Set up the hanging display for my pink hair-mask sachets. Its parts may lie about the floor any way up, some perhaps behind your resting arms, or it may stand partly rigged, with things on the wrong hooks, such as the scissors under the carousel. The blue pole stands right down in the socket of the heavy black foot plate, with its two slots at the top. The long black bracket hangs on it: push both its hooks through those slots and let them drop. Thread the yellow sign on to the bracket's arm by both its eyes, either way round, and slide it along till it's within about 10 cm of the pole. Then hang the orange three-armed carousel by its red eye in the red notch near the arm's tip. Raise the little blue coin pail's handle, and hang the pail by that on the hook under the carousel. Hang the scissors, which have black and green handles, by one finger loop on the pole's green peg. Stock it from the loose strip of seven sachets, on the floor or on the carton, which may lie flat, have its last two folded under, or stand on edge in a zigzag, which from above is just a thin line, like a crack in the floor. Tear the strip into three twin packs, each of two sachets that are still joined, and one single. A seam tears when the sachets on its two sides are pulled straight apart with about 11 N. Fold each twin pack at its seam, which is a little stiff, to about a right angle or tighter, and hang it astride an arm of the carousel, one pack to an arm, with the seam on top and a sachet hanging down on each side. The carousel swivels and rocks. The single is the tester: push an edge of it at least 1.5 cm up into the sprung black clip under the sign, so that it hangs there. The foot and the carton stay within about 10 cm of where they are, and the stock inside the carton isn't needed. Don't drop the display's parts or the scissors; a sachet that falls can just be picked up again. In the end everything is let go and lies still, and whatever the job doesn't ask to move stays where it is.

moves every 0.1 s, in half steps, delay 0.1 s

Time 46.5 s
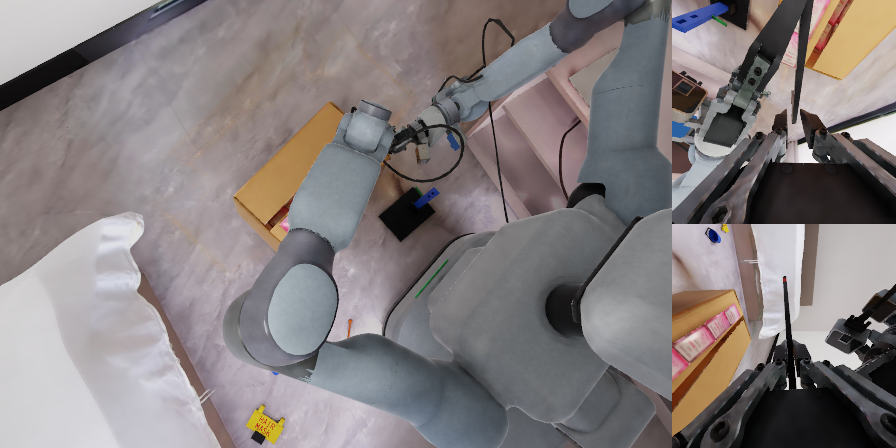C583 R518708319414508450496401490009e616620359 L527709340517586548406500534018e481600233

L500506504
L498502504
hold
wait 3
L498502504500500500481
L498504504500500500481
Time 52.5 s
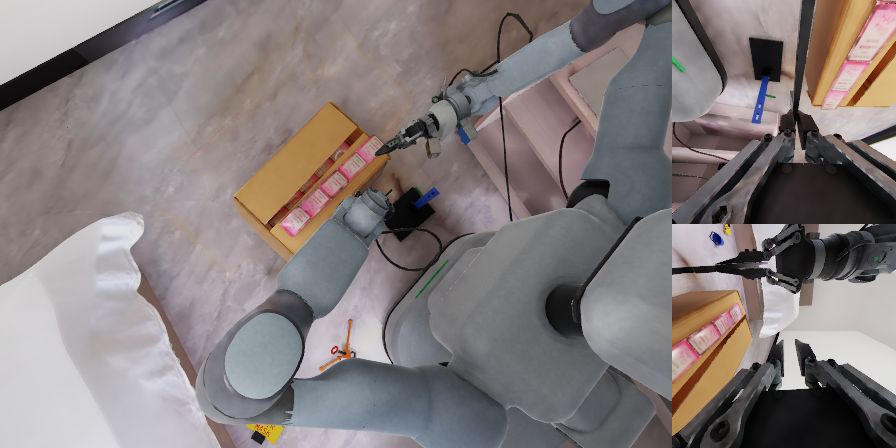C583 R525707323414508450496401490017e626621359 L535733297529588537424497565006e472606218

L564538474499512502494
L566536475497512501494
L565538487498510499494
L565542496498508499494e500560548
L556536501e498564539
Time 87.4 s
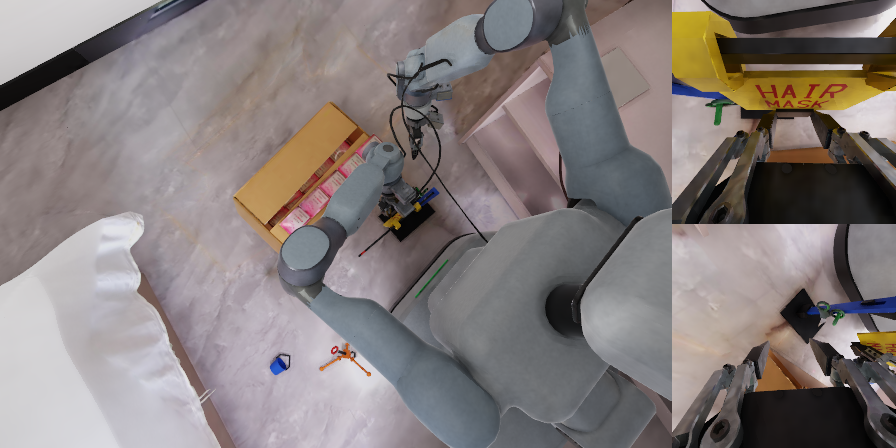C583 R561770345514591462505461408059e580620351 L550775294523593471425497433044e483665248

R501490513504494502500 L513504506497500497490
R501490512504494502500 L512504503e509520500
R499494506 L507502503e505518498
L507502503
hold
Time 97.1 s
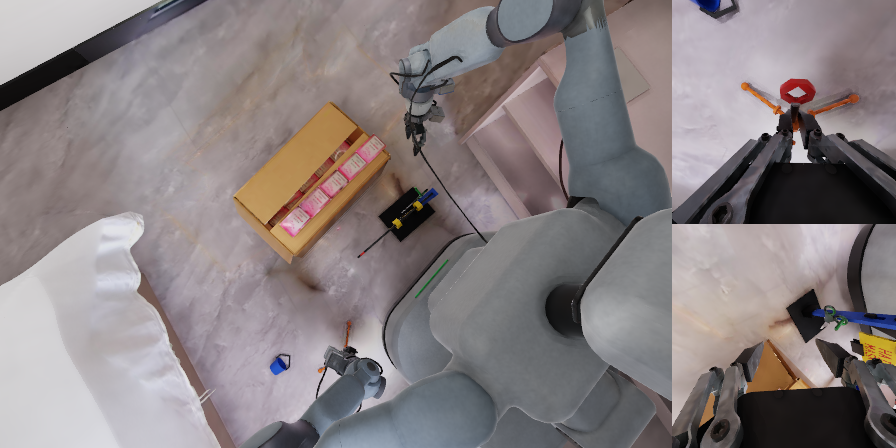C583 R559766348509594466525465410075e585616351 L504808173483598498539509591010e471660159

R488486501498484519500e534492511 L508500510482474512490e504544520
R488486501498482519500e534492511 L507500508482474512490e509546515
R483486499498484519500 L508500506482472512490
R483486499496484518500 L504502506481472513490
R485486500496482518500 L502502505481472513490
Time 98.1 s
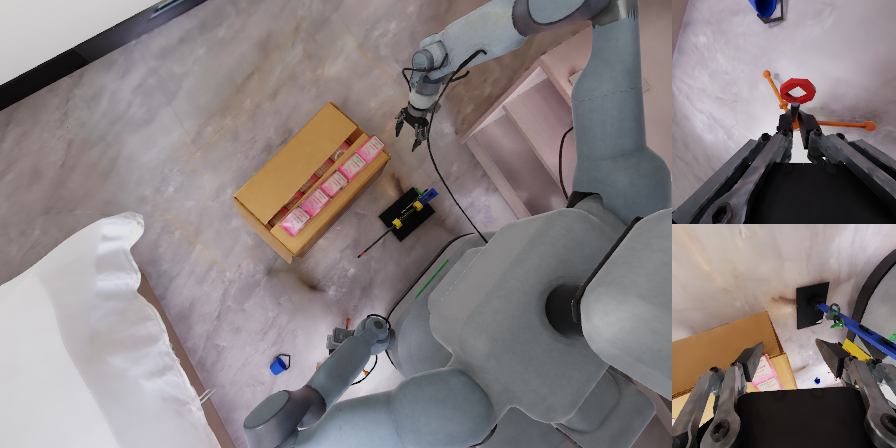C583 R553760348490592462563476426075e595613354 L502802178471591471511533594010e472672166

R484488502497484521500e529506509 L514468557513536495490e502484481
R482486505498484519500 L516474562513536495490e505490480
R482486505498482519500 L520476562514534493490
R481486507498482519500 L520478562516536494490
R486488507498484519500 L516476562515536496490
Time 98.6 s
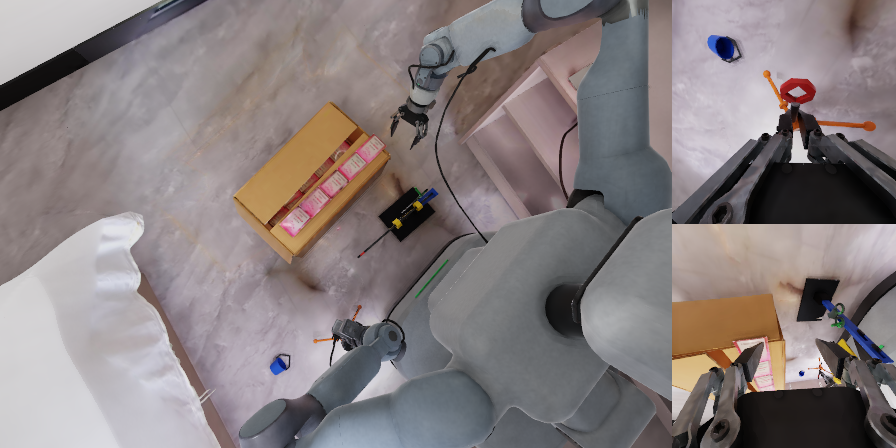C583 R550756347482589458577486438075e600613355 L504795192468594491540522589010e471668164

R487488505498484519500 L516476558513536495490
R487490505498484519500 L515476559515536496490
R484490506498484519500e544524515 L515476555514536498490
R485490504498484519500e554532517 L515476555514536498490
R488492503499492513500 L511476553515536496490
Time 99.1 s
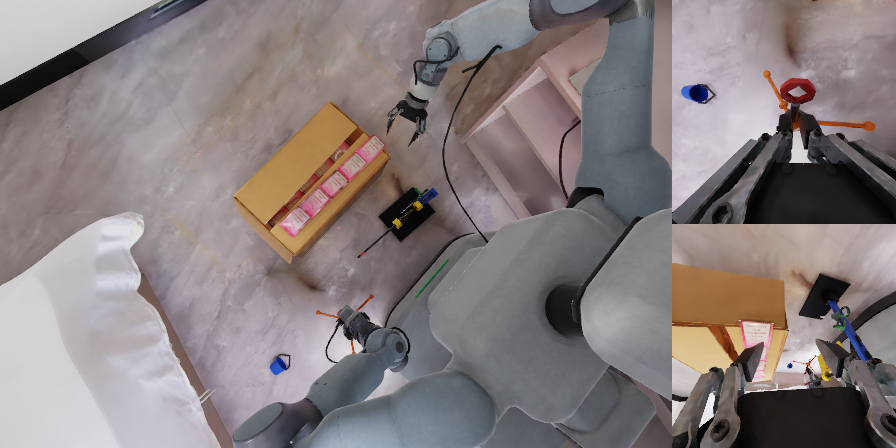C583 R547753348475584452588500453075e606616357 L507789209472595517570508571010e469662164

R493496501 L508476550513536495490
Re528516506 L507476549512534497490
Re535520509 L506474551514534498490
L503474547514536498490
L500476544514536498490
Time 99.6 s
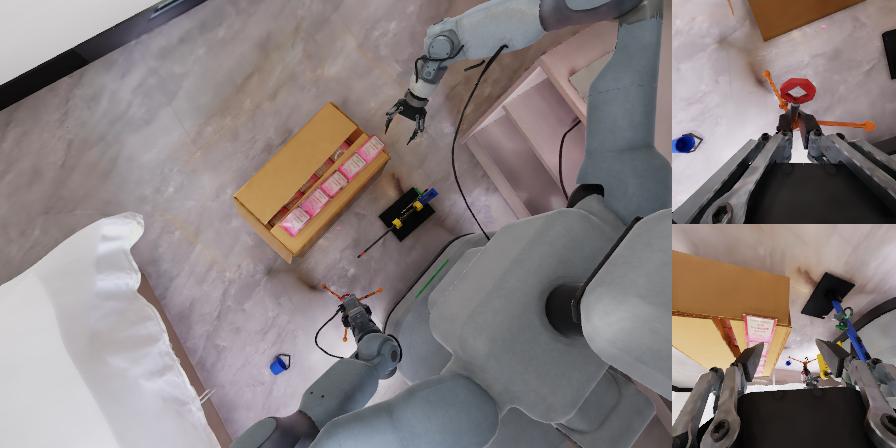C583 R546752348473583451589503455075e613620359 L510783223484592536590498544010e469653161

L498476543514536498490
Re530520507 L495478540514536498490
Re534524507 L494478537514534498490
L494478537513534499490
L495480535513536499490
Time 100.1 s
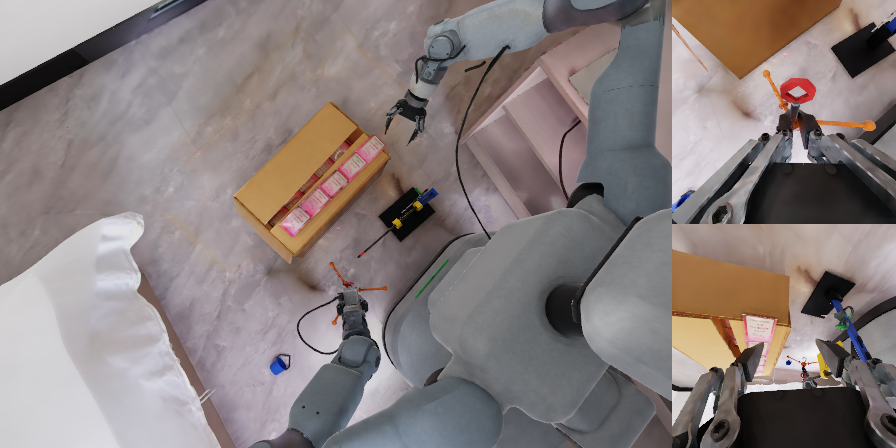C583 R546752348472583451589503455075e616622360 L511778233500587550599492515010e470644156

L497480536514536498490
Re523516504 L496482533514534498490
Re524520504 L497482536516536498490
L499484532516536498490
L497486531513536499490
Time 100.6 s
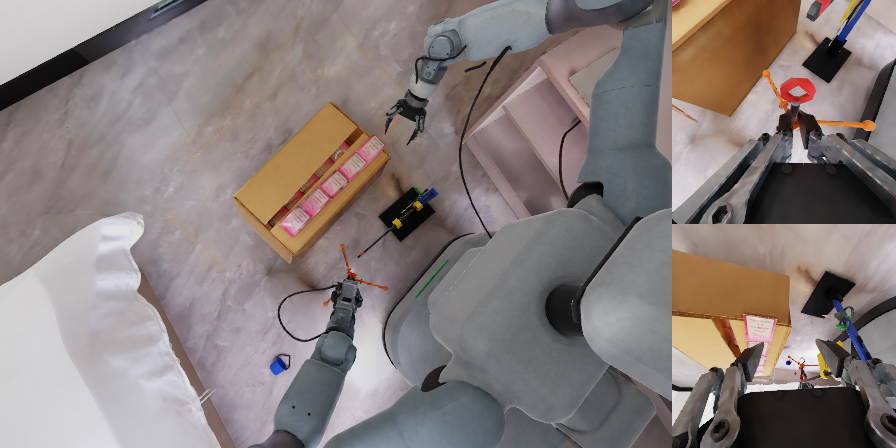C583 R546752348472583451589503455075e619624360 L513772243522578559597489477010e469638158

L499488530513536499490
L500486533514536498490
Re519516502 L498492519507520499490
Re519516502 L494494517507518499490
L503490517510522498490
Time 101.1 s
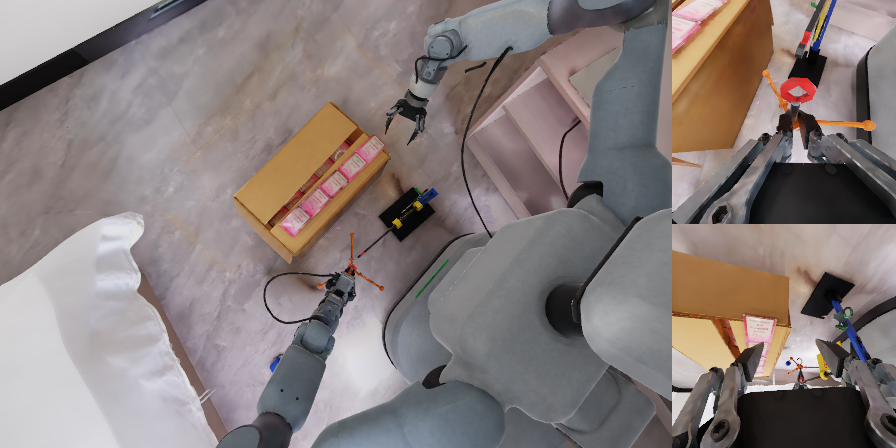C583 R546752348473583451589503455075e620625360 L514769250540571558587491451010e466636166

L498492519509522500490
L500496509504514500490
L500496509504512500490
L504494511505514498490
Re514514502 L502494514507516499490
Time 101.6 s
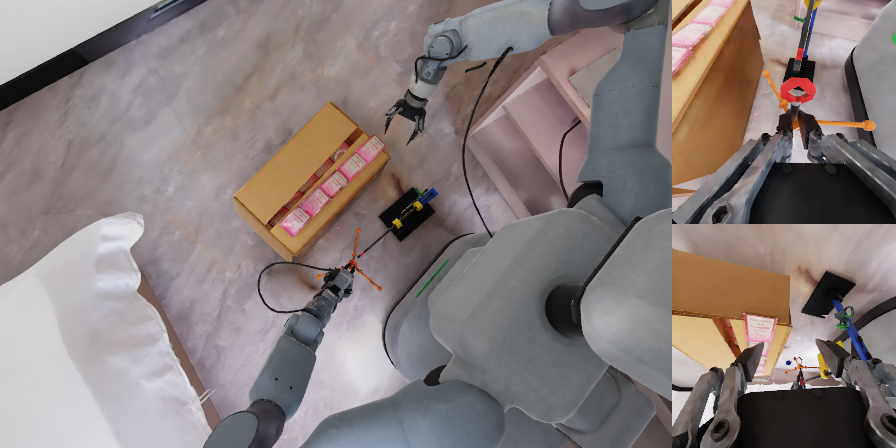C583 R545752348472583451589503455075e621626360 L514767253549567555578494438010e464636172

Re514514502 L501494513507518499490
L500496509505514498490
L498498505503506499490
hold
hold
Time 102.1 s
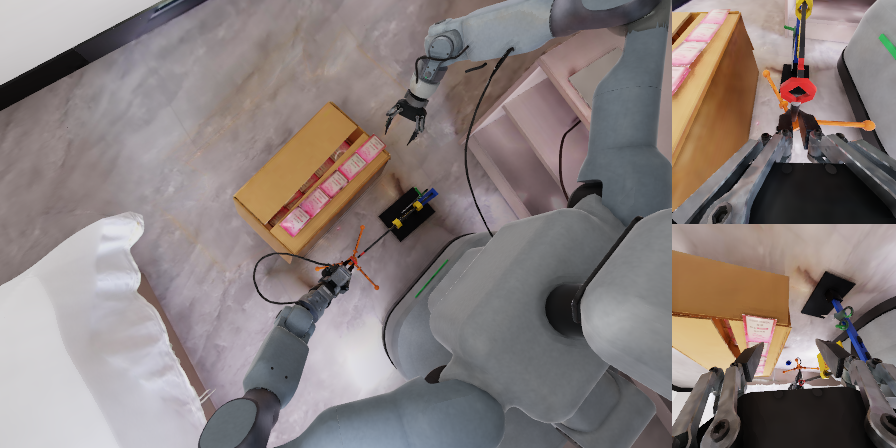C583 R546752348473583451589503455075e623627361 L514766255555564553572496431010e463637176

hold
hold
hold
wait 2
L507502503
L514504508
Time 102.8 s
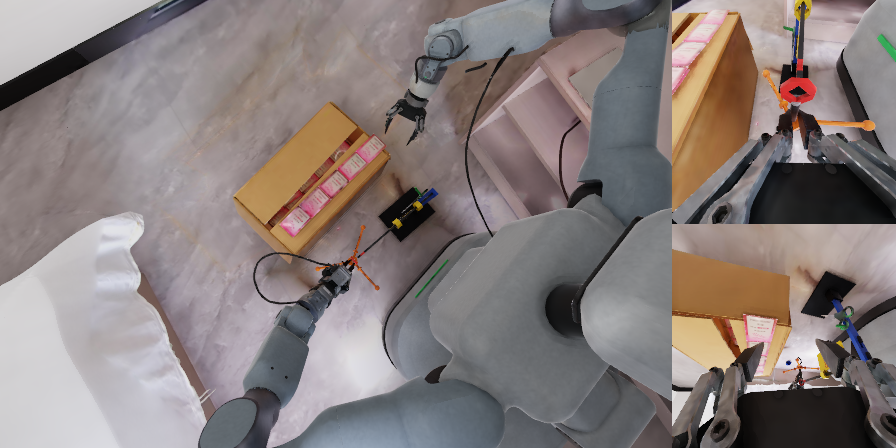C583 R545752348472583451589503455075e623628361 L515766255556564553571496430010e463637176

L520502513
L521498516
L515498511
L513498510
L513500510
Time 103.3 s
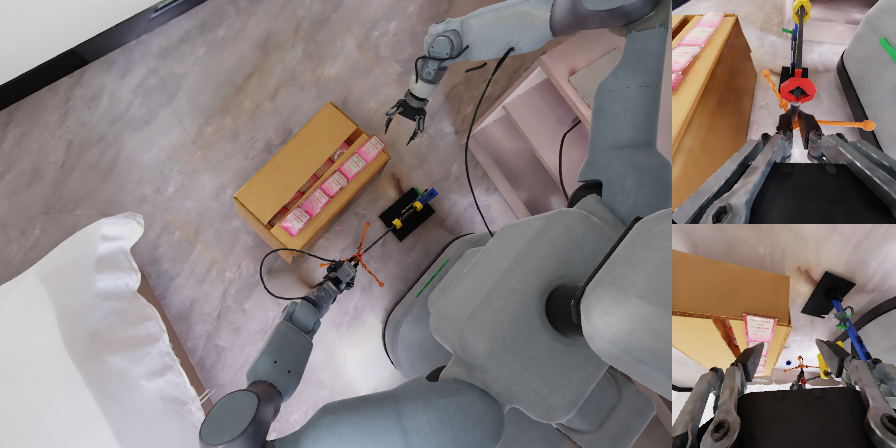C583 R546752348473583451589503455075e623628361 L518766258556564553571496430010e463638179

L514498513
L511498509
L509500509
L508502506
L505506504
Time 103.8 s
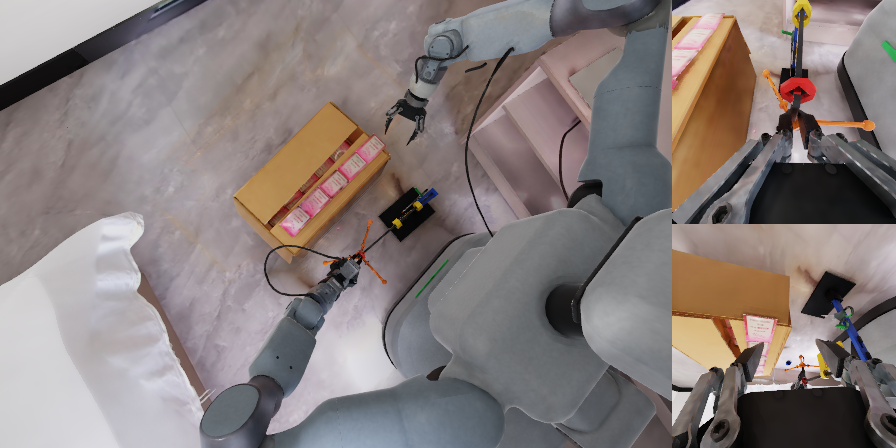C583 R546752348473583451589503455075e623628361 L520767260556564553571496430010e462638181

L504508502
L499506502
hold
hold
hold
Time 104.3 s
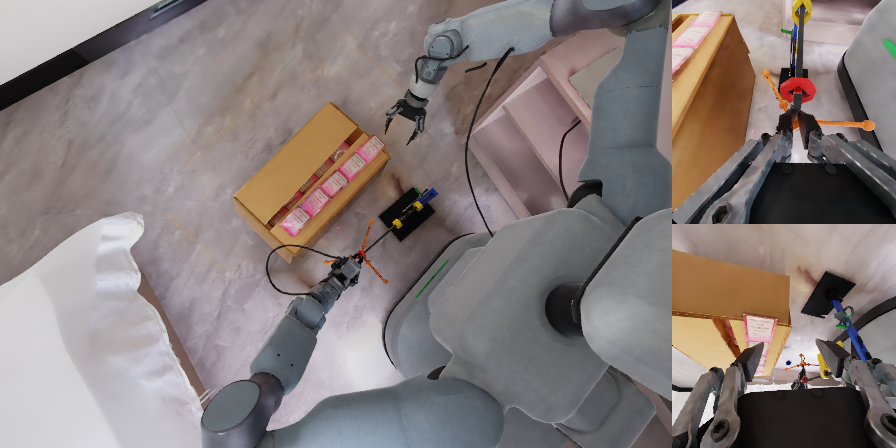C583 R546752348473583451589503455075e623628361 L521768260556564553571495430010e462639182

hold
L499500502500500500540
L500500500500500500540
L500500500500500500540
L500500500500500500540
L500500500500500500535
L501500498500500500524
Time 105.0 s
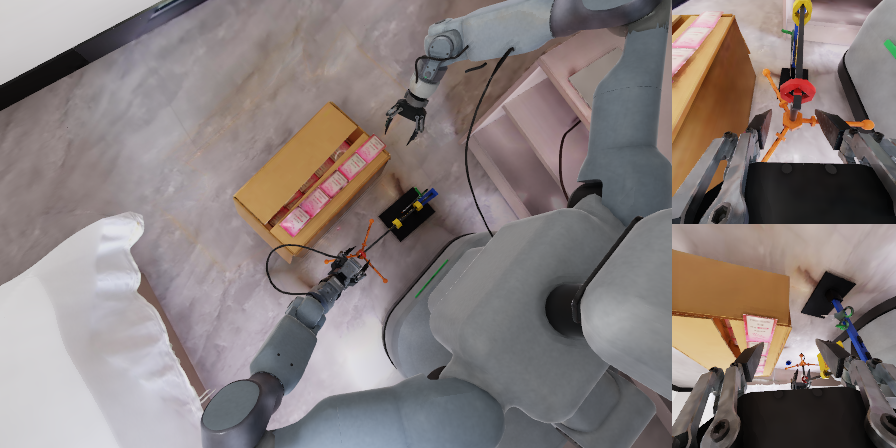C583 R546752348473583451589503455075e623628361 L521768261556564553571495430066e462639182

L500500500500500500510
L500500500
hold
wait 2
L486484483
L471466467
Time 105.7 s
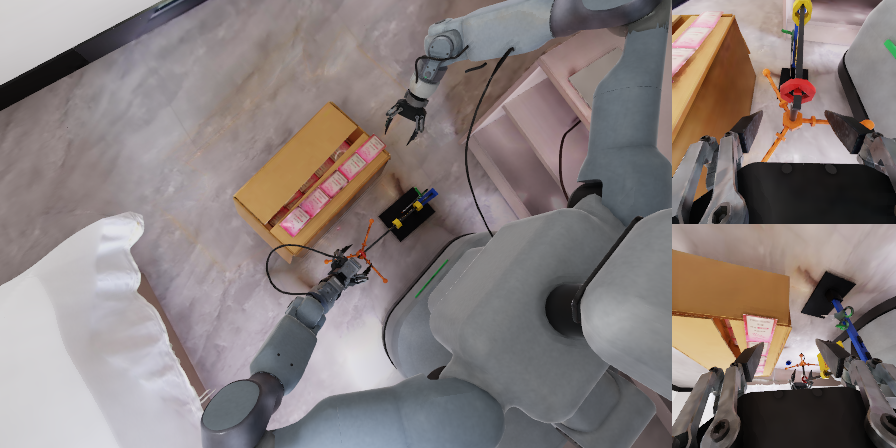C583 R546752348473583451589503455075e623628361 L521767260556564553571495430082e462638181

L458474453491500509500
L454490446486502516500
L466496454487502514500
L467504452485500515500
L463508446483502519500
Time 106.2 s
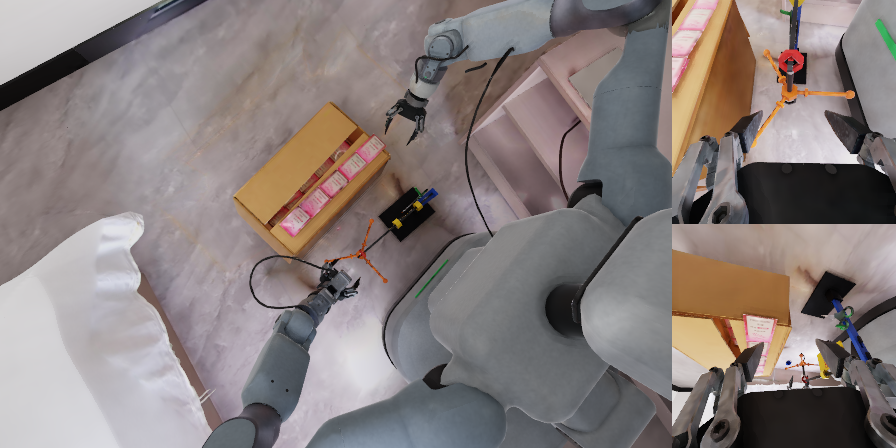C583 R546752348473583451589503455075e623628361 L511764248550574546571496430082e465629171

L467506452485502515500
L466506450485502515500
L462510443481502518500
L466508450484502517500
L468510450484504517500
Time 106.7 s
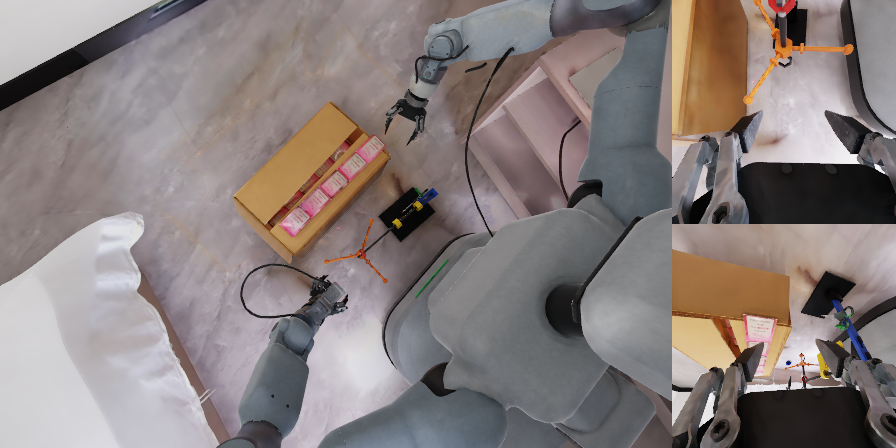C583 R546752348473583451589503455075e623628361 L501767235538586533571496430082e468622168

L461514445483502519500
L463514446484502517500e509492480
L465516447485502515500e509500475
L465520447485500515500
L462522443484502517500
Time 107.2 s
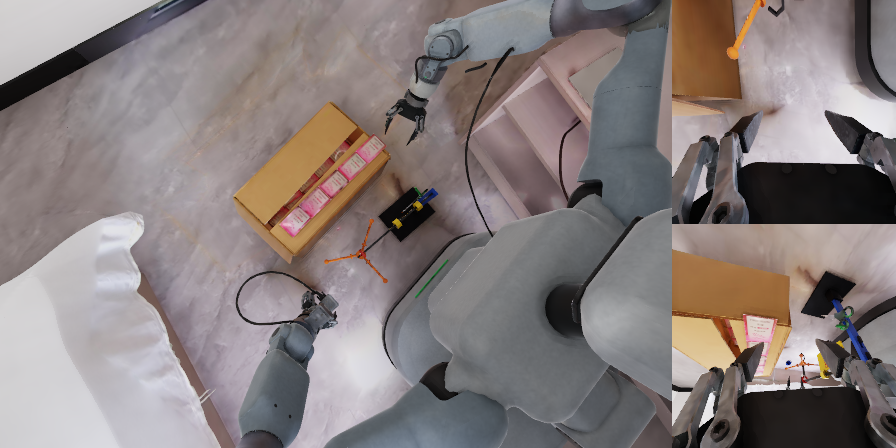C583 R546752348473583451589503455075e623628361 L492771221524595519570497429082e469618166

L462526443484502517500
L464528444485502515500e499514493
L464530442483502514500e499520487
L464532444485500513500
L465534447487502514500
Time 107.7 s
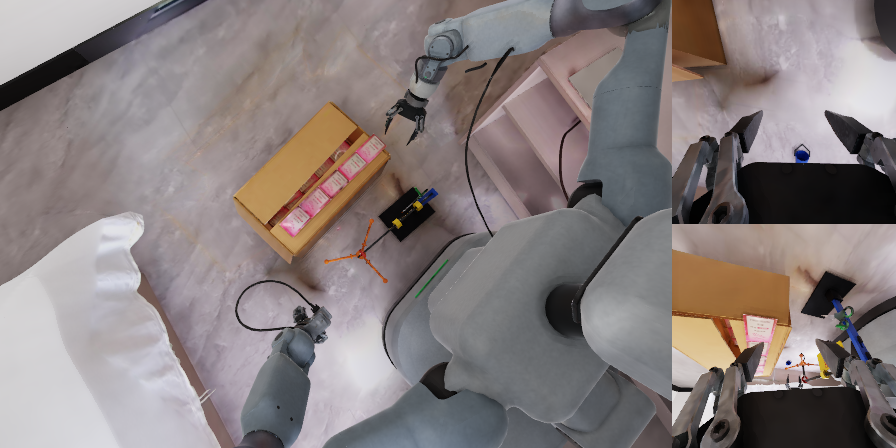C583 R546752348473583451589503455075e623628361 L482778207511599505569496428082e469621166

L464536444485500513500
L465538445485502513500
L460538447487502514500e495534498
L464538444487502514500e496536494
L465538445488500512500
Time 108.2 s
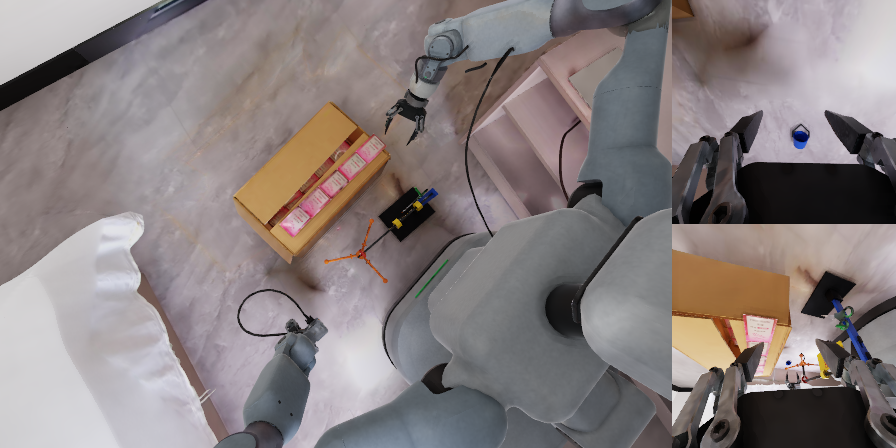C583 R546752348473583451589503455075e623628361 L473787194498600494569496427082e467627168

L465538445486500511500
L462536443485502513500
L462536448487502514500
L463538446487502514500
L466536450488500512500
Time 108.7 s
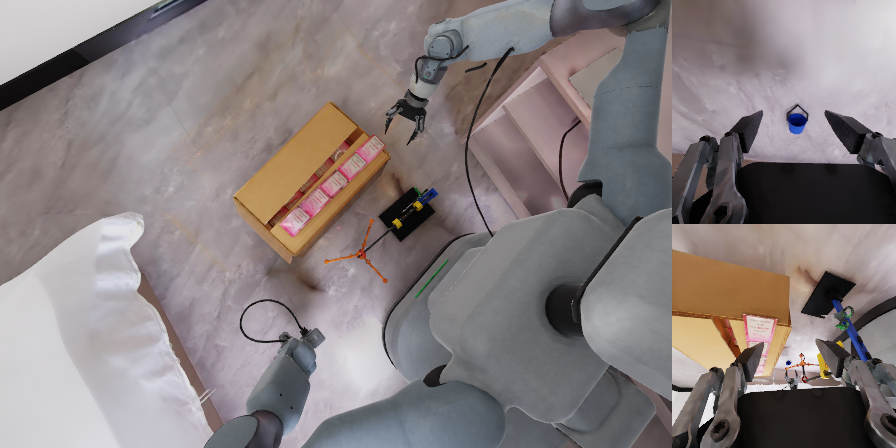C583 R546752348473583451589503455075e623628361 L464796180487598482568496427082e465635171

L478524466492500507500
L481518474493500506500e492520527
L480518476492502507500e492520533
L481516474492502507500
L487514475494500504500
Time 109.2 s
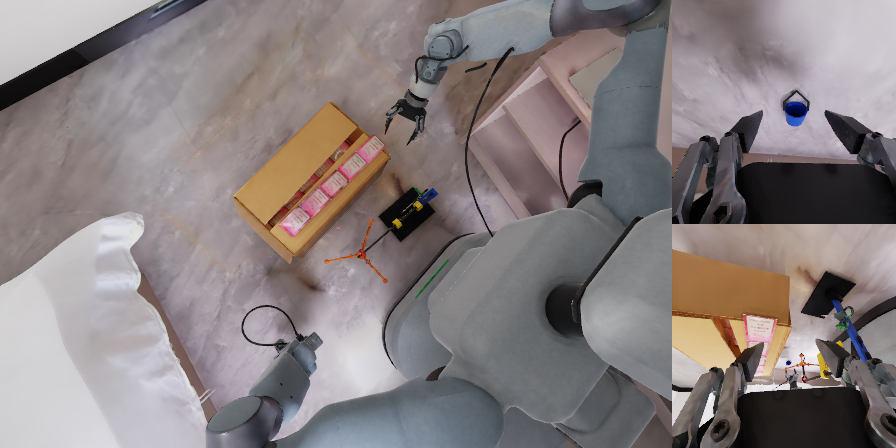C583 R546752348473583451589503455075e623628361 L459802172480595476568496427082e463642176

L488510484496500505500
L488508488e496512524
L492508490497500503500e496510529
L488508488
L491508485497500503500
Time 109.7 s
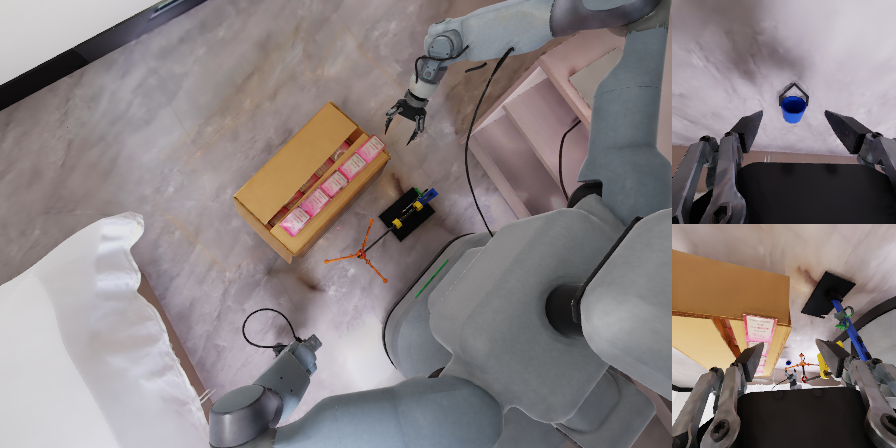C583 R546752348473583451589503455075e623628361 L457805169477594473568495427082e463645180

L492508490
L494504495
L496500500e497502516
Le497502516
hold
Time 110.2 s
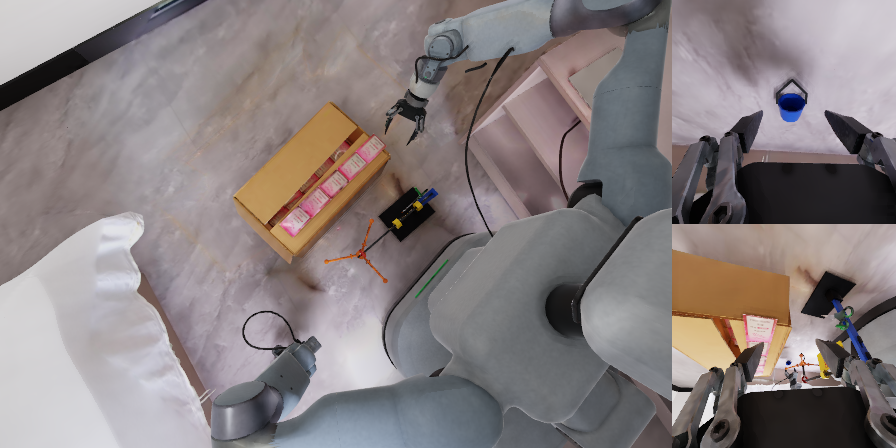C583 R546752348473583451589503455075e623628361 L456806167477593472569495427082e462647182

hold
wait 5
L494522493495504506495
L492540490493506510495
L497546488494506508500
L494536489495504506500e503548541
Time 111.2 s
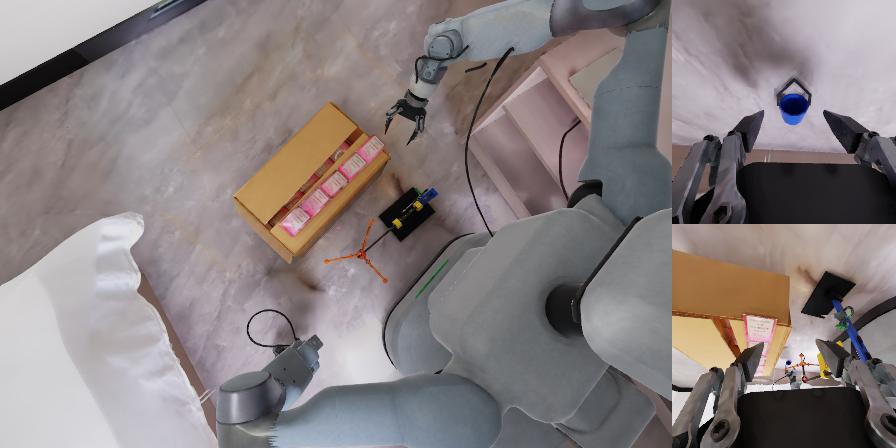C583 R546752348473583451589503455075e623628361 L455810166472591470567496426079e462652184

L492528490e502536545
L490522493
L491516487
L493516492
L494516495e503518523
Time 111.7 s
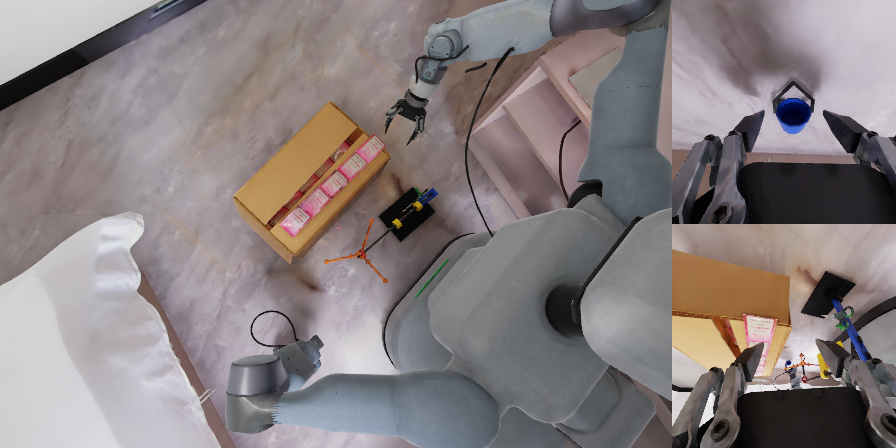C583 R546752348473583451589503455075e623628361 L453817164469590469566496425078e463660191

L495514496e503518528
L492514494
L495510491
L498504495
hold
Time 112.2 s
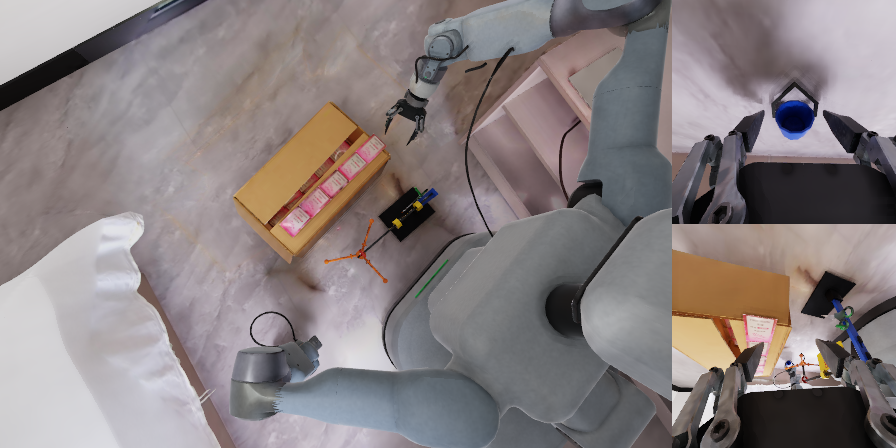C583 R546752348473583451589503455075e623628361 L452819163469590469566496425078e464663194

hold
hold
R490502507 L500500500500500500460
R484502512503498499500 L500500500500500500460
R476502514 L500492500500500500460
R476502514503498499500 L500484500500500500460
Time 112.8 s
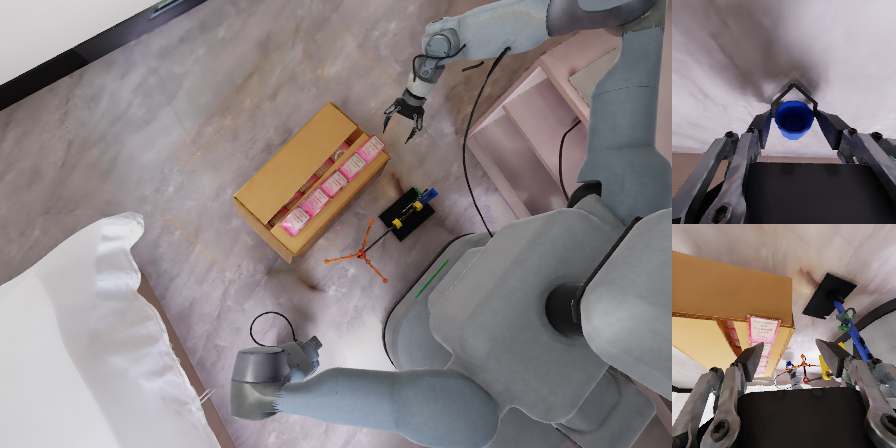C583 R544752350473583452589503455075e621628361 L452819163469590469566496425058e464662194

R481502513503498499500 L508462510509496495460e489452495
R482502510503498499500 L520442520518492490460e485422474
R483502508 L520436520520490489490
R483502508503500499500 L530456535523490488490
R482502510503498497500 L538474552525488487490
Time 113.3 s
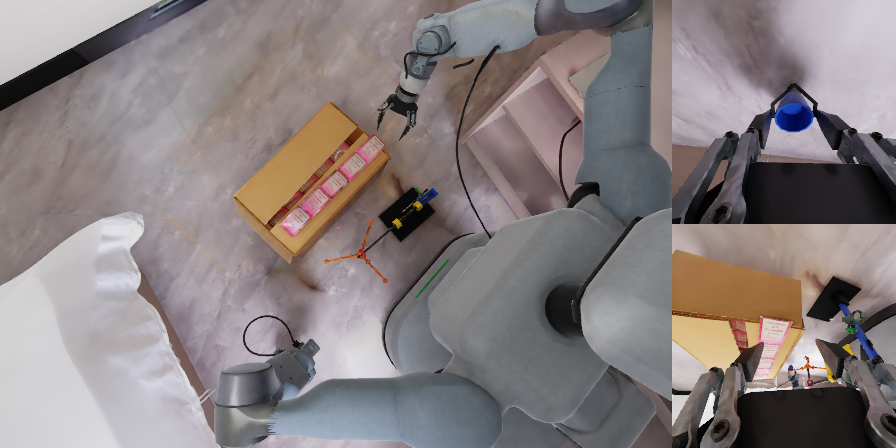C583 R540753352474585453590503456075e616628361 L455809167477595478570501428058e462649189

R483500508 L533486548520492489490
R489500504e502510501 L532490545518492488490e507478446
Re510510502 L539492555524490486490e511482437
L534494552522490490490
L535494555520490489490
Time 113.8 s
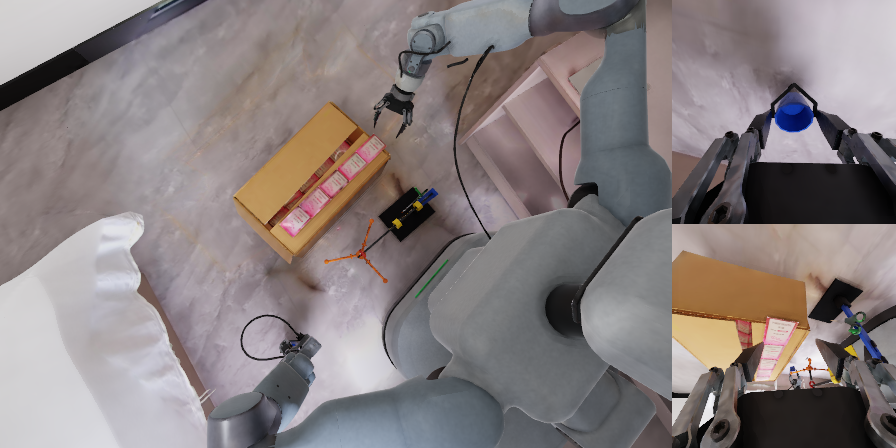C583 R537753354476585454590503457075e615630361 L464806180488599496576506435058e463642177

L540494562524490486490
L534494552521492487490e509498460
L532494550520492489490e511502461
L537494558523488488490
L535494553521490487490
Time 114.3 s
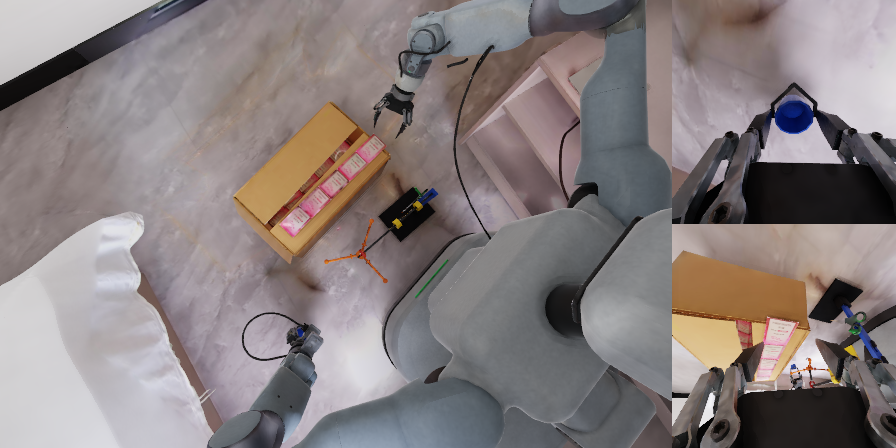C583 R537753354476585454590503457075e615630361 L472805194498599515582510443058e465642170

L537494549521490487490
L539494555523490488490
L534496546520492489490
L535496549521490487490
L537496554523488488490
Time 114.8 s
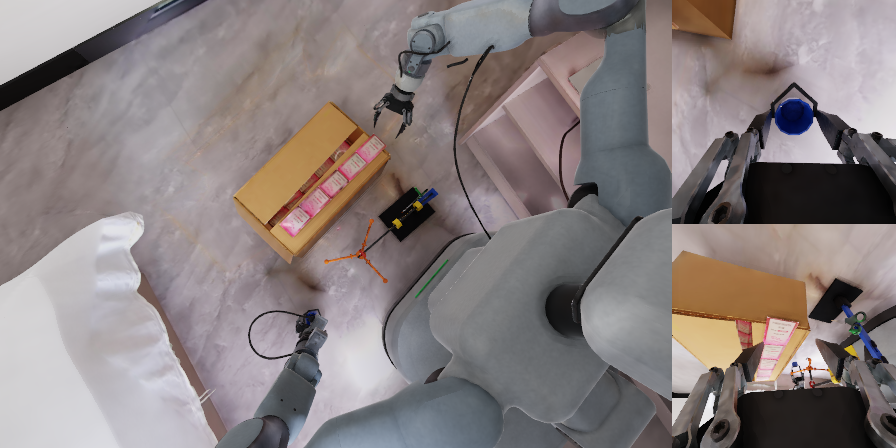C583 R537753354476585454590503457075e615630361 L481803207507594534587511452058e466645166

Re511506500 L533496548518490488490
Re511506500 L536496547518492488490
L537496554523490488490
L534498546520492489490
L534498546518492488490
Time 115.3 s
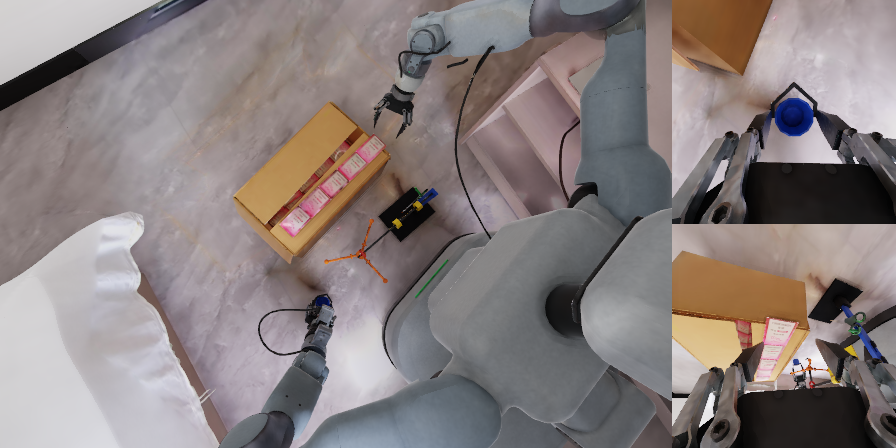C583 R537753354476586454590502457075e616631361 L489801220512585551592510462058e467650165

L536496556524490486490
L535496549520492489490
L535500544518492488490
L539496555524490486490
L533498548520490489490
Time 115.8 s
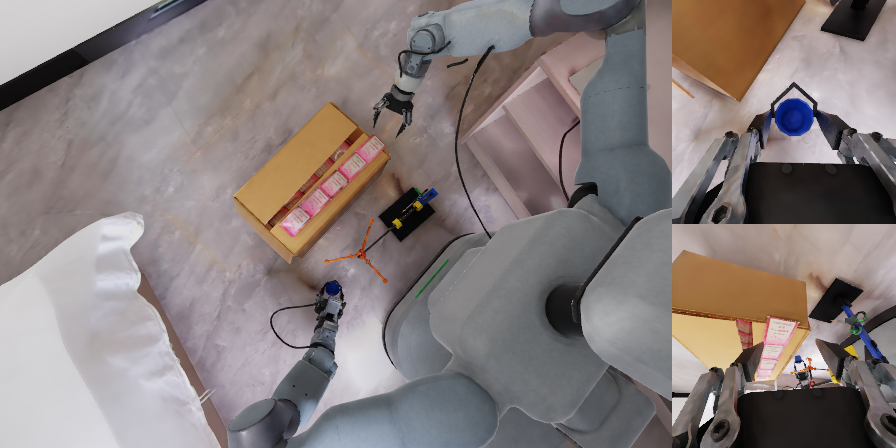C583 R537753354476585454590503457075e616631361 L499800235516571569596506472058e468660169

L535500544518490488490
L535496549521492487490e517550497
L534498546518492488490e520548489
L518500523509494495490
L515500520509496495490
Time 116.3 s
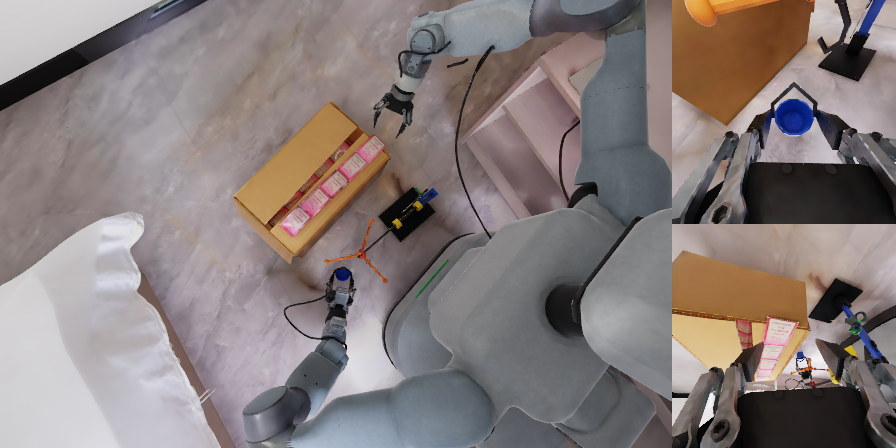C583 R537753354476585454590503457075e616631361 L506799246516557580598501480058e470671170

L515498524511496494490
L518500523509496495490e519528482
L514500517506498496490e520522470
L509498513506496496490
L507498514505498498490
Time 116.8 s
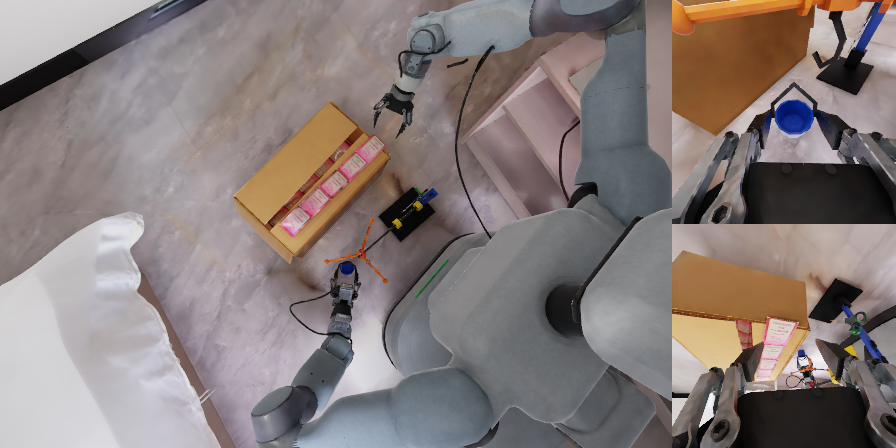C583 R537753354476585454590503457075e616631361 L510798251516550585599498483058e474677168

L509500513505498498490
L509498513506498496490e518518480
Re509506500 L510500511506498496490e521518472
Re511506500 L502500505
hold
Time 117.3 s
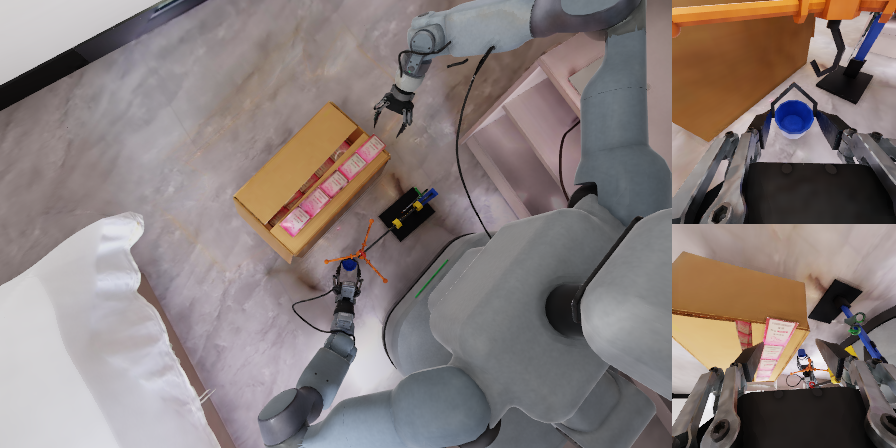C583 R537753354476586454590502457075e616631361 L512798254515545588599496485058e477681165

hold
hold
hold
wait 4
L513498525
L524496550
